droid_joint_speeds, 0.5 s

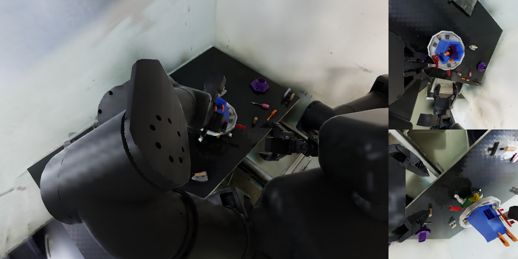R joints 97 -138 -85 -142 -95 64 -59, 348 -30 27, 61 33 -72, 79 -23 57, 94. L joints 1 148 6 -139 137 19 -10, 355 146 161, 28 -45 -85, -64 -75 19, 8. Camera -29 326 767, 54 -12 -83, -21 -98 1

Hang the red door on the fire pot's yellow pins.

[0.00, 0.00, 0.00, 0.00, 0.00, 0.00, 0.00, 0.00, 0.01, 0.00, 0.00, 0.01, 0.00, 0.00, 0.00, 1.00]
